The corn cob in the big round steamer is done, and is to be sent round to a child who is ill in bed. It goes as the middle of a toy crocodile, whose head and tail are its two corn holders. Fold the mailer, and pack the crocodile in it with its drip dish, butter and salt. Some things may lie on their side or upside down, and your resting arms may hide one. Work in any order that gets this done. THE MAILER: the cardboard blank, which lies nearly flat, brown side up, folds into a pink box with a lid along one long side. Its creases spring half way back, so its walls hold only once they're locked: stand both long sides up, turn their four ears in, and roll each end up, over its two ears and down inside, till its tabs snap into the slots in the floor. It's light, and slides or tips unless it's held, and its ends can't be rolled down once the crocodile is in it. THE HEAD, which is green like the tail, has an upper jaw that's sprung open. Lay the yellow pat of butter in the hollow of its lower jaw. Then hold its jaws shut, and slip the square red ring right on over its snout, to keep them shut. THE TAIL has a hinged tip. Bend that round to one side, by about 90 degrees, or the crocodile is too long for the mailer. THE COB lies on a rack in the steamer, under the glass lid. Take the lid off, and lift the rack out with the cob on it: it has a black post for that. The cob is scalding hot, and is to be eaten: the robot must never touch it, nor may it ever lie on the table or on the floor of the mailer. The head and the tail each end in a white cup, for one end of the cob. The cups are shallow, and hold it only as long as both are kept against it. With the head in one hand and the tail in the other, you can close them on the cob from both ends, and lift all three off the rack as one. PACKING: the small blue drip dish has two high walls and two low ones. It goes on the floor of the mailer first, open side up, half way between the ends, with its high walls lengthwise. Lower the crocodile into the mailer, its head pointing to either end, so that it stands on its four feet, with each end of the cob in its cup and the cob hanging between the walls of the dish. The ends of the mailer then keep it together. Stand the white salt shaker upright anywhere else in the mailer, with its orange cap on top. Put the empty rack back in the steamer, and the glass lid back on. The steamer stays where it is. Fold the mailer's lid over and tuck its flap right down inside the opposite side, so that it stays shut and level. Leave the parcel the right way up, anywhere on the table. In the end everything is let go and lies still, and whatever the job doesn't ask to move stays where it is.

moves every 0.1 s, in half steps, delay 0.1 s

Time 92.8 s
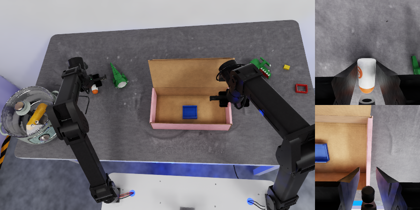C566 R547713338498600505600502494030 L393736386489593534597502524032

L498510498
L498510498
L496510496
L496510498
L498510498
L498510496
L498510496
L496510498
L496510498
L498510496
L498510496
L496510498498498500522
L498510498498498500522
L498510496498498500518
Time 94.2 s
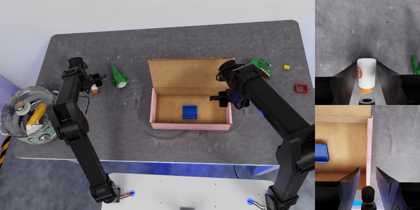C566 R547713338498600505600502494030 L393737386489593534597502525050

L496504498
L496504500
L496502500
hold
L496502500
L496502500
L499474488506498502500
L503446474510500503500
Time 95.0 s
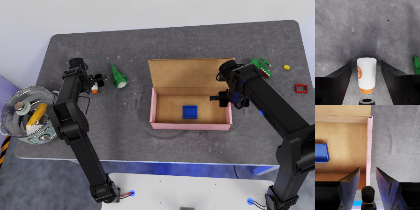C566 R547713338498600505600502494030 L393737385489593534597502525053

L506448464539500512500
L510468461565500521500
L510484463579498524500
L511478471587500524500
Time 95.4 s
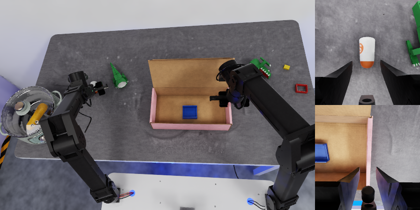C566 R547713338498600505600502494030 L396733373481578559596503526053

L509468480583500522500
L509464482575500520500
L504466500559500517500
L499474510545500512500
